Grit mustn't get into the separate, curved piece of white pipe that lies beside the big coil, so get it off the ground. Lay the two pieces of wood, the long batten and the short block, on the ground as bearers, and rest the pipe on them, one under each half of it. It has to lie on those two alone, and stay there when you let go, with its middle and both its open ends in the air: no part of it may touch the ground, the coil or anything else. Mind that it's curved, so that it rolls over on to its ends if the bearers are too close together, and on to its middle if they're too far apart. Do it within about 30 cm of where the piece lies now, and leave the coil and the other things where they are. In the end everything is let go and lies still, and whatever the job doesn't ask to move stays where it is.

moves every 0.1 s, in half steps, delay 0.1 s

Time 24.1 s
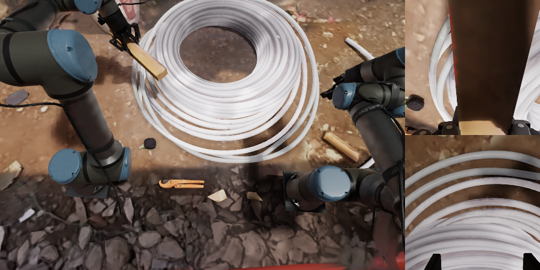C569 R619714377475594523431500428087 L432731431534589470570497571043

R404458543 L656490486500502502490
R400464543504502504500 L655490484
R400468543 L656490486
R400472543504504504500 L655490484
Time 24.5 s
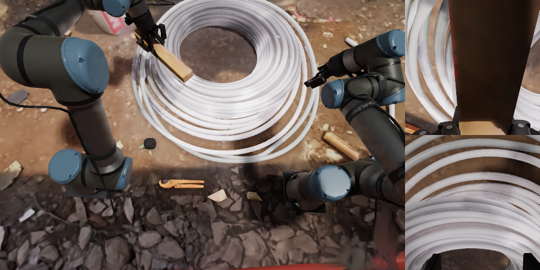C569 R602706385473593525430500428087 L460729428533589469571498571043

R400474543 L656490486
R398480543504502504500 L655490484500502502490
R396484543 L655490484
R396488545504502504500 L655490484
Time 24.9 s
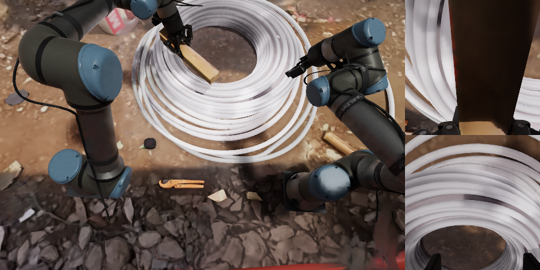C569 R584702393472592528429500429087 L488727426532590469571498570043

R396490545 L655492484
R404494543504502502500 L654490486498500502490
R410494538504502502500 L651492485
R425496532 L633492485
